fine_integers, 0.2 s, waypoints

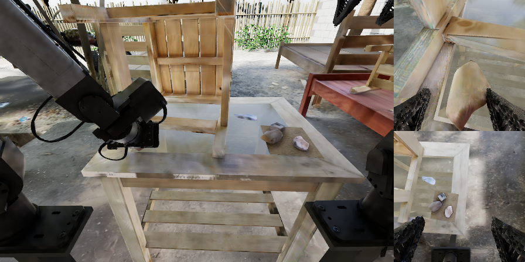R 273 -355 309, 45 1 -89, -1 -100 -1, 94. L 249 170 24, 75 12 -65, 11 -99 -6, 80. Camera -172 2 304, 85 0 -52, -1 -100 -1
27265,-35525,30887,-30445,211,-7311,9400,24880,17024,2422,-27662,-1225,-12570,7967

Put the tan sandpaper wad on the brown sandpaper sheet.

27251,-35510,30905,-30437,218,-7315,9400,25767,15666,1271,-28025,-1367,-12776,8052
